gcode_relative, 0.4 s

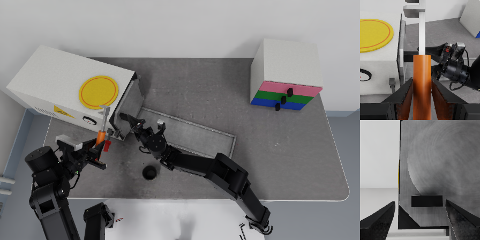R 362 203 188, 73 68 0, 0 0 -100, 65. L 229 271 308, 78 -38 -49, -39 -92 9, 22. Camera -3 3 982, 42 0 -91, 0 -100 0

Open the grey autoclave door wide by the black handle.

T1 G91 G1 X7.0 Y7.0 Z-0.5 A0.2 B0.1 C-0.2 S51.9
T2 G91 G1 X5.6 Y-22.9 Z-5.9 A-3.1 B12.6 C9.2 S15.0
